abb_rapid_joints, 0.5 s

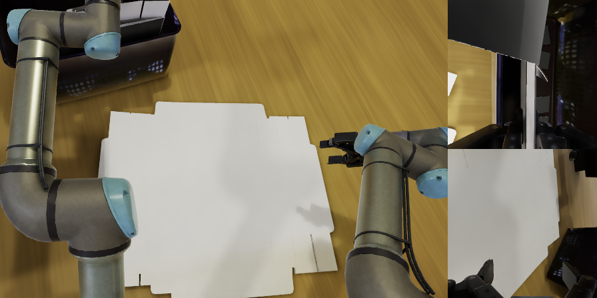R joints -120 -111 -86 -88 138 -19, 538 -471 269, 23 74 -64, 18 61 77, 85. L joints -89 -145 -26 -79 97 72, 921 149 279, 36 14 -92, 87 32 38, 11. Camera 136 -5 1114, 43 -18 -88, -8 -98 16
T_ROB_R: MoveAbsJ [-119.8,-111.4,-85.6,-87.8,138.2,-18.7], vmax, fine, tool0;
T_ROB_R: g_MoveTo 84.9;
T_ROB_L: MoveAbsJ [-89.3,-144.7,-26.3,-78.5,97.1,72.4], vmax, fine, tool0;
T_ROB_L: g_MoveTo 11.1;

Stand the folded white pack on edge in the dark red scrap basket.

T_ROB_L: g_MoveTo 22.2;
